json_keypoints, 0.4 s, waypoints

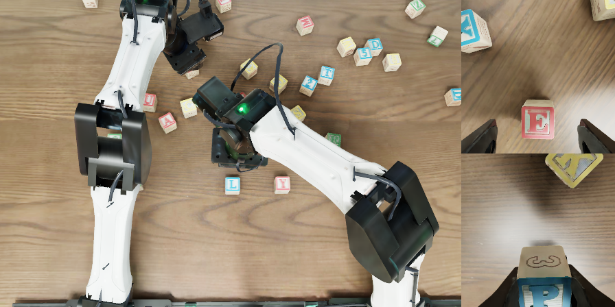R 303 27 78, 6 5 -100, -4 -100 -6, 30. L 544 121 73, 23 -31 -92, -86 -51 -5, 55. Camera 35 63 900, 32 -3 -95, -1 -100 3
{"right": {"points": [296.5, 20.7, 197.8, 304.6, 51.9, 79.6, 302.4, 2.5, 76.8]}, "left": {"points": [515.4, 157.4, 183.4, 511.4, 101.5, 70.9, 575.8, 140.0, 74.5]}}

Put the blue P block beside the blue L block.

{"right": {"points": [289.1, 23.8, 195.0, 296.2, 49.2, 76.6, 296.2, 14.7, 74.3]}, "left": {"points": [516.4, 159.1, 180.6, 511.5, 103.8, 67.7, 576.3, 142.4, 71.2]}}
